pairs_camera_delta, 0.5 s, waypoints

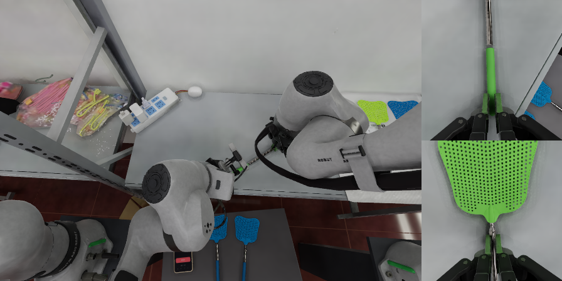R 232 21 685, 10 38 92, 52 77 -38, 8. L 57 120 646, 45 12 88, 52 77 -38, 12. Camera 654, -3 -42 -91

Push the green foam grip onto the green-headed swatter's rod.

R: position x=+1 y=-1 z=-2 rotation rx=+0.9 ry=+0.6 rz=-0.6 grip=-8 | L: position x=+0 y=+1 z=-1 rotation rx=+0.3 ry=-0.4 rz=+0.1 grip=-12
